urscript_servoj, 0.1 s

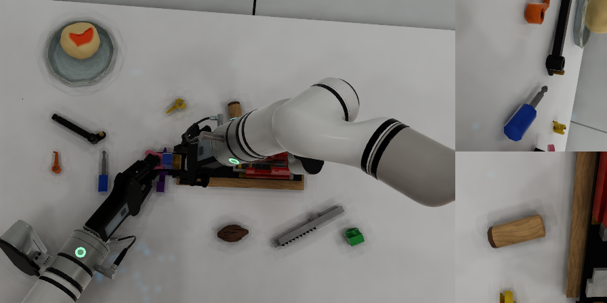R joints 69 112 33 45 97 -43 -54, 324 96 37, -2 50 -86, -100 -2 1, 34. L joints 13 -108 -40 -60 -26 -38 82, 313 142 34, 80 -48 -35, 41 1 91, 19. Camera 159 19 910, 21 1 -98, 5 -100 0
servoj([1.2096, 1.9627, 0.5832, 0.7893, 1.6859, -0.7550, -0.9354]) # right
rq_move(117) # right
servoj([0.2337, -1.8897, -0.6958, -1.0494, -0.4483, -0.6548, 1.4245]) # left
rq_move(177) # left

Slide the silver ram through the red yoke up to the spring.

rq_move(113) # right
servoj([0.2553, -1.8751, -0.6903, -1.0693, -0.4462, -0.6597, 1.4280]) # left
rq_move(176) # left
